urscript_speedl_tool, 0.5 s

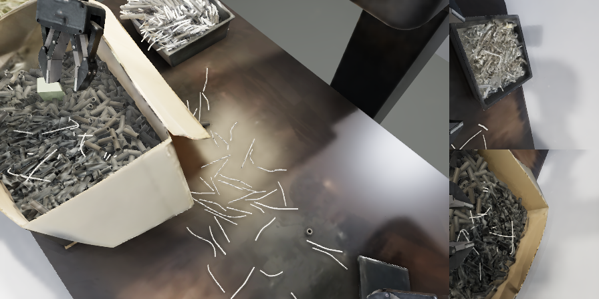R -250 438 352, -22 70 -68, -95 1 32, 43. L 177 478 -50, -73 58 -36, -43 2 90, 107. Camera 620, 0 89 46, 100 0 0

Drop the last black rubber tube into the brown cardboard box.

speedl(in_tool([0.001, 0.001, -0.004, 0.00, 0.00, 0.00]), a=5) # right
rq_move(150) # right
speedl(in_tool([0.000, 0.000, 0.000, 0.00, 0.00, 0.00]), a=5) # left
rq_move(0) # left
